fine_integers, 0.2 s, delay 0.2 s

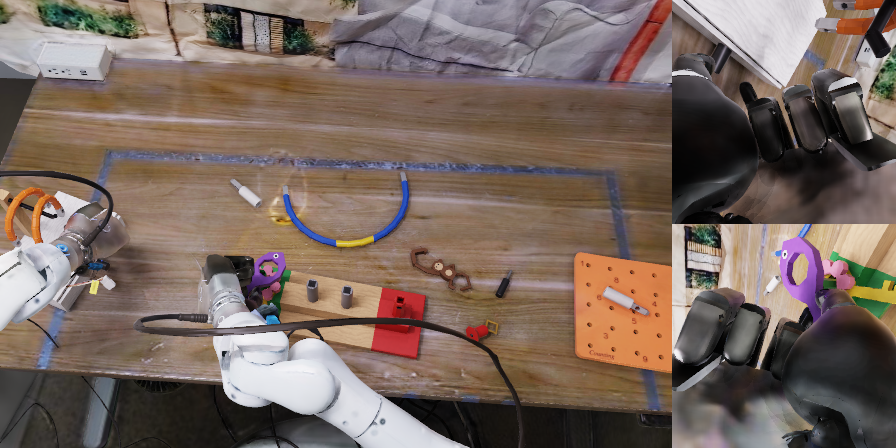R 446 144 124, 53 -34 -78, -57 -82 -4, 10, tips 3 -151 239, 1 -170 239, 9 -146 145, 33 -145 138, 48 -147 128. L 513 431 65, 16 47 -87, 95 -31 0, 33, tips -38 148 232, -37 189 232, -13 155 133, 7 158 128, 24 168 121. Camera -8 -32 1105, 51 4 -86, 8 -100 0
44595,14419,12375,26770,-8603,9683,955,300,-15125,23944,142,-16959,23943,903,-14566,14456,3286,-14544,13769,4821,-14732,12819,51315,43065,6487,-22476,-16261,-6064,3268,-3789,14789,23208,-3678,18933,23157,-1296,15523,13320,718,15839,12815,2372,16831,12078

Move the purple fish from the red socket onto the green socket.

44884,15627,12175,26369,-9237,9132,0,300,-15124,23945,139,-16968,23947,902,-14566,14456,3286,-14544,13769,4821,-14733,12819,51316,43074,6488,-22473,-16261,-6066,3569,-3792,14794,23208,-3669,18903,23150,-1293,15518,13326,717,15840,12814,2370,16836,12076
